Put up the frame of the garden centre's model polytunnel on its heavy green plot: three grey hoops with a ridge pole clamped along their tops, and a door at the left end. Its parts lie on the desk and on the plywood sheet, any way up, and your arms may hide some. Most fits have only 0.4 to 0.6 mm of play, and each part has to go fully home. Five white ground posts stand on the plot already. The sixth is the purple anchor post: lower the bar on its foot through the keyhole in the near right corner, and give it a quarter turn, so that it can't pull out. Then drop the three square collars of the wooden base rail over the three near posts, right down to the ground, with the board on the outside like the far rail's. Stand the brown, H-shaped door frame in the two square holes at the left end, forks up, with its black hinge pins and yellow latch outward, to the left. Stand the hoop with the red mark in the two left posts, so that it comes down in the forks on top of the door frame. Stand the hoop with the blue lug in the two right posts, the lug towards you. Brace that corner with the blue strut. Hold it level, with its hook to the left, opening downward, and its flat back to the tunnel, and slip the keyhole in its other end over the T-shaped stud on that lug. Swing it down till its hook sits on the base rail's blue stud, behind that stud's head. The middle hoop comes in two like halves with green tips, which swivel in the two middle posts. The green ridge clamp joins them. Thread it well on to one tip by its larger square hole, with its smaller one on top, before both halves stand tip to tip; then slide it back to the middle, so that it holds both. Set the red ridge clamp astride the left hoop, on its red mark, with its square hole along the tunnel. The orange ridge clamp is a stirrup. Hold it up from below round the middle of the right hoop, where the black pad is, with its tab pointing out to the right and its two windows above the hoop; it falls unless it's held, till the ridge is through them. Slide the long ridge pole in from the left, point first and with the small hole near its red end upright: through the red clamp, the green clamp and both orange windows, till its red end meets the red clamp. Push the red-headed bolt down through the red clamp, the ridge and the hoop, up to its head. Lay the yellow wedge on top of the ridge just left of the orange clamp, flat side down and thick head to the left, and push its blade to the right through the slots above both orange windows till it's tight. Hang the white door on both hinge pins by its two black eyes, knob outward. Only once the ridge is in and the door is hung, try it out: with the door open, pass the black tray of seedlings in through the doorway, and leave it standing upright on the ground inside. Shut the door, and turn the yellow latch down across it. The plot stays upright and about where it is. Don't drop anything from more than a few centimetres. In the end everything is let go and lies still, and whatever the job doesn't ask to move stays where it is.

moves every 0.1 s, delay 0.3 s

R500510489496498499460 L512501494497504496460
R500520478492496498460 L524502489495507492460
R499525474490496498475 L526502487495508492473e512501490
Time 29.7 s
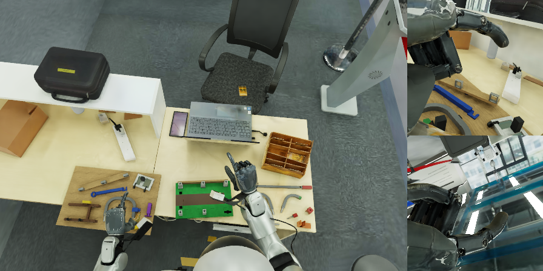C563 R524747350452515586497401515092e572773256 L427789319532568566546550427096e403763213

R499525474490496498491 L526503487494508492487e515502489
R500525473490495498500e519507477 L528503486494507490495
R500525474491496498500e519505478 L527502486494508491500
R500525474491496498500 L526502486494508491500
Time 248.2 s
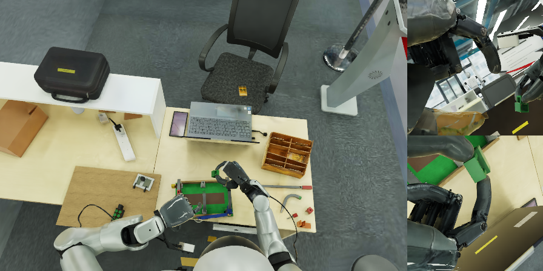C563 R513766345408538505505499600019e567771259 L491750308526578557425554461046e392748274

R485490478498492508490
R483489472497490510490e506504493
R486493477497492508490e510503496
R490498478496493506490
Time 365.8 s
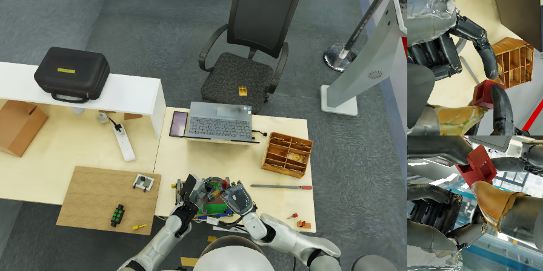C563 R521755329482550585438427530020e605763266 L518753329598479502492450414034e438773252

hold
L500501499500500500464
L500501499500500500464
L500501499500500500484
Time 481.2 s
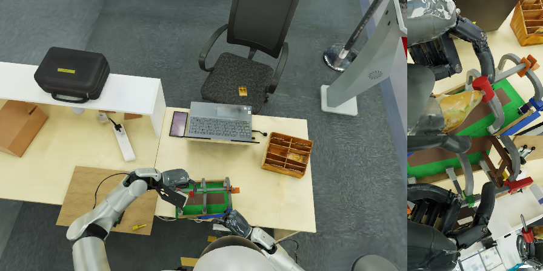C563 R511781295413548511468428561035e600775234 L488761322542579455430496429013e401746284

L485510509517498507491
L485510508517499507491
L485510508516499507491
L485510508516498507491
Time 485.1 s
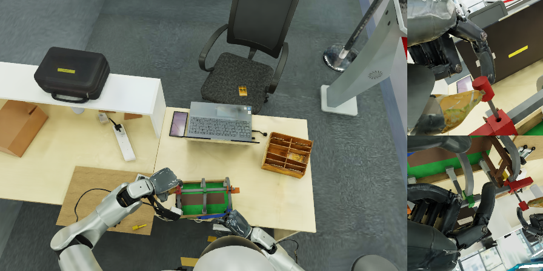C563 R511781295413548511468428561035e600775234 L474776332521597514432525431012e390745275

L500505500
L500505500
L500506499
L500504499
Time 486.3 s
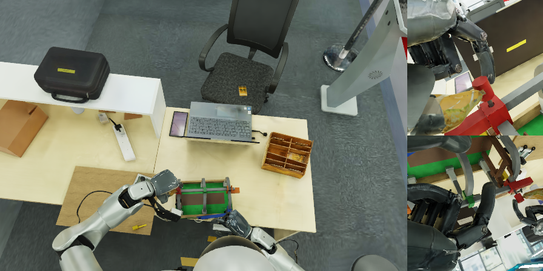C563 R511781295413548511468428561035e600775234 L473781332521597514432525431012e391747274

L500504500
L500505500
L500506500
L500504500
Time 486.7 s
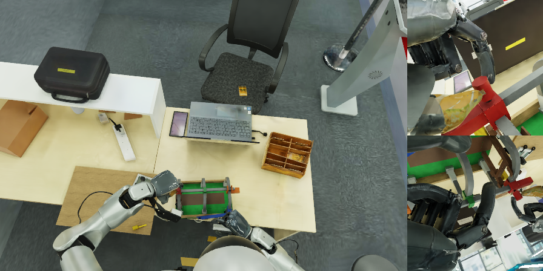C563 R511781295413548511468428561035e600775234 L474783332521597513432524431012e392748274

L500502500
L499502500
L499502500
L499502500
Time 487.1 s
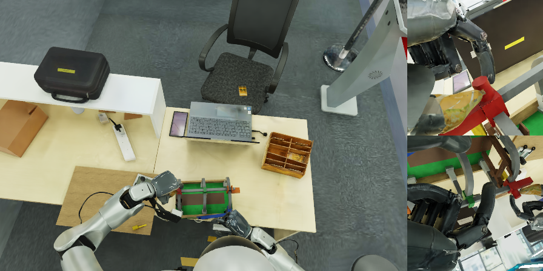C563 R511781295413548511468428561036e600775234 L474784332522597514432525431012e392748274

L499502500
L499502500
L499502500
L499502500
L499502500500500500524
L499502500500500500524
L499502500499500500513
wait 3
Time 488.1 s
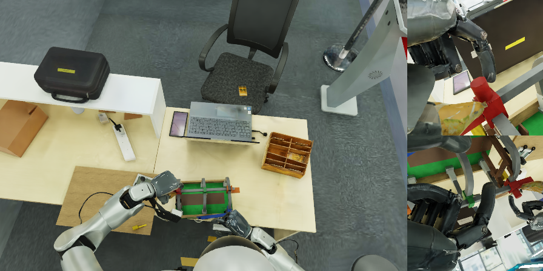C563 R511781295413548511468428561036e600775234 L474784332522597514432525431026e392748274

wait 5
R515497500496502503500 L500490500
R529493500491504505500 L500481500
R536493499490504505500 L499476502
R522497498494502503500 L498486502
R522497498494502502500 L493489499501497500500
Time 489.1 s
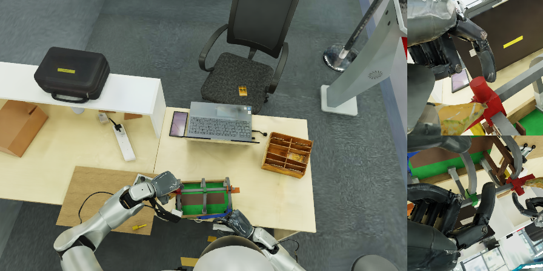C563 R515779295412546511471430565036e602775233 L474783331522597512431524431027e392748274

R530493499491503504500 L489488495500494500500
R536493499489505505500 L486488493499494500500
R521497498493503503500 L490495495499497500500
R521497498494502503500 L484502492500494500500
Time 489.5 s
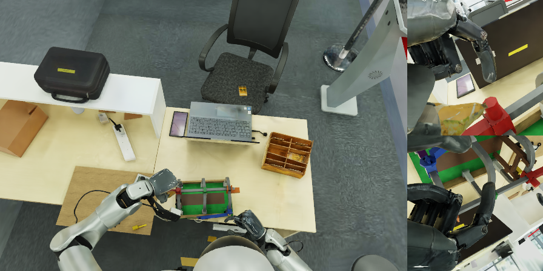C563 R526777295410542509478436574036e610772229 L473776331522597513434525430027e389746274

R530494499491503505500 L478505487499490499500
R536494499490504504500 L473508483497488499500
R521496498494503502500 L482507488498493500500
R521496498493503503500 L481510488498493501500
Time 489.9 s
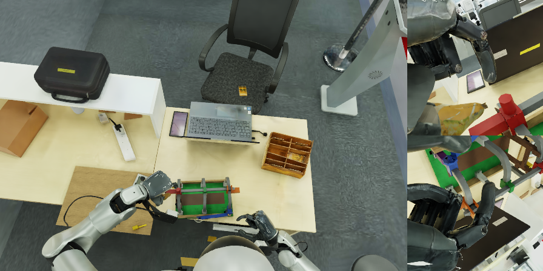C563 R537774295408537509486445582036e617767225 L468773328522596515440525424027e385744269

R530493499490503505500 L477510486499490499500
R536494498490504504500 L473514482498488499500
R521497498494502502500 L482512487497493500500
R506500498 L481513487497493500500
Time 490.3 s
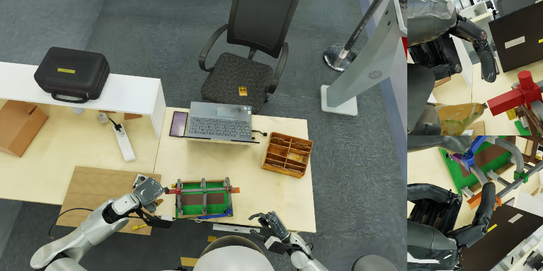C563 R548772295406532510493455589036e624762221 L460776324522596516451525416027e379742261

L476514486499489499500
L473520481497488500500
L473522480497489500500
L473522481497489500500
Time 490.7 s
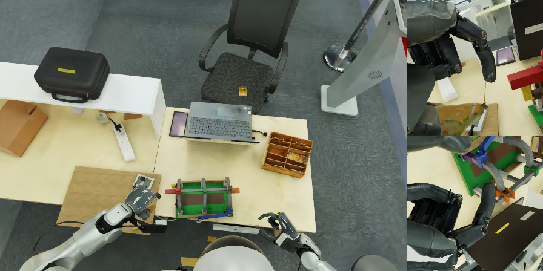C563 R556771295405531510497461592036e630757219 L451780319521596516463524410027e374739252

L473523482497489500500
L474524483498489500500
L475526482497489500500e499499480
L476526482497490500500e500502480
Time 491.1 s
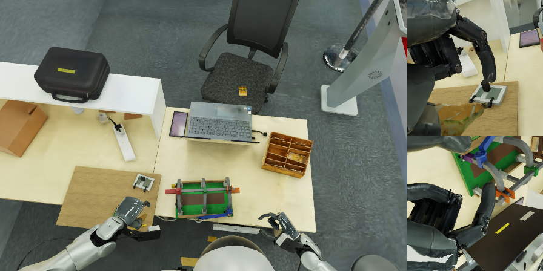C563 R556770295405531509497461592036e630757219 L441788312520596517479521404027e370735244

L478527482497490499500
L479528483497491499500
L482525486498492499500
L489516490499495500500
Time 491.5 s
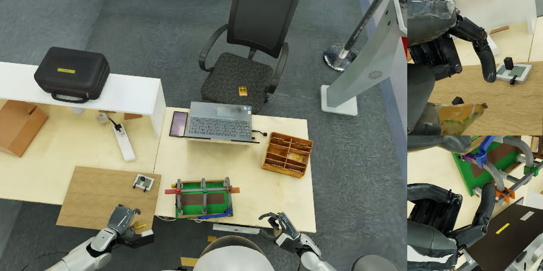C563 R556770295405531509497461592036e630757219 L431798306519597518495519402027e370734237

L495515494499497500500e507512486
L496516497499497499500e510516485
L498517494499497499500
L499513496500498500500
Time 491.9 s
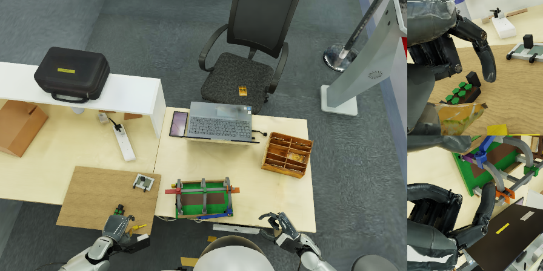C563 R556770295405531509497461592036e630757219 L425806302518597518504517402027e371736233

L499510499500498499500
L499508499
L499505500e507508491
L499504500500499500500e507508490
